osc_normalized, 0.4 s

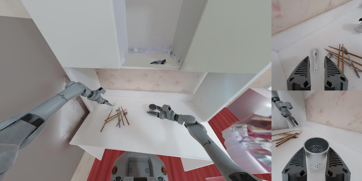R 547 -127 57, 63 68 -38, 73 -68 0, 101. L 605 318 84, 36 -33 -87, -67 -74 1, 68. Base. Camera 55 23 699, 78 1 -63, 0 -100 -1

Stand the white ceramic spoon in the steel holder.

[-0.004, -0.014, -0.003, 0.008, -0.010, 0.001, -0.59, 0.044, 0.003, -0.022, -0.001, -0.009, 0.014, -0.15, 0.000, 0.000, 0.000]
